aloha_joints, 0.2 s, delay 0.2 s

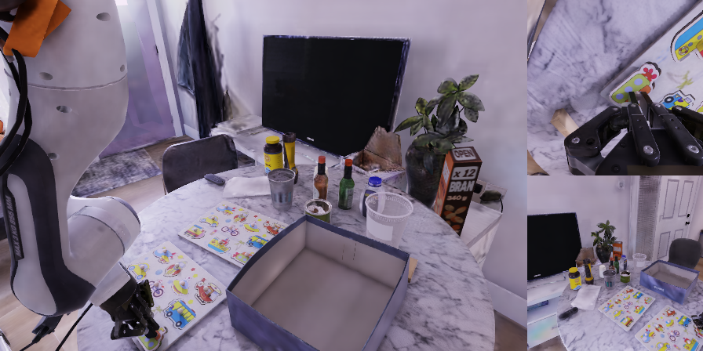R joints -38 27 39 -161 -118 147 164, 275 39 31, 19 -23 -96, 78 63 0, 12. Camera 147 -421 599, 66 58 -48, 64 -77 -6
[-0.666, 0.465, 0.674, -2.808, -2.053, 2.561, 2.864, 0.13]

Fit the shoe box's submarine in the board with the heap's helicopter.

[-0.755, 0.536, 0.735, -2.793, -2.068, 2.504, 2.826, 0.01]
